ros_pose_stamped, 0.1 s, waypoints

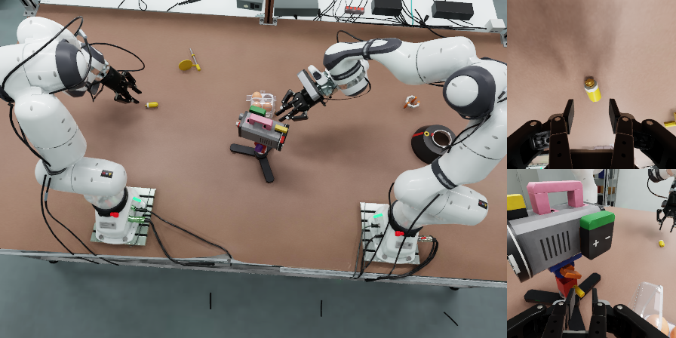R 347 -66 170, -43 78 -45, 87 48 0, 26. L 457 537 73, -1 -49 -87, 100 -5 1, 46. Camera -302 10 1276, 36 1 -93, 6 -100 1
right_pose: {position: {x: 0.3466, y: -0.0658, z: 0.1696}, orientation: {x: -0.433, y: -0.733, z: -0.265, w: 0.452}}
right_gripper: {position: 0.0260}
left_pose: {position: {x: 0.4569, y: 0.5371, z: 0.0728}, orientation: {x: 0.703, y: 0.665, z: -0.178, w: 0.178}}
left_gripper: {position: 0.0461}

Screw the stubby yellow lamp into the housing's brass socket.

right_pose: {position: {x: 0.3475, y: -0.0655, z: 0.1693}, orientation: {x: -0.434, y: -0.732, z: -0.267, w: 0.453}}
left_pose: {position: {x: 0.4586, y: 0.5332, z: 0.0641}, orientation: {x: 0.696, y: 0.670, z: -0.184, w: 0.181}}
left_gripper: {position: 0.0457}
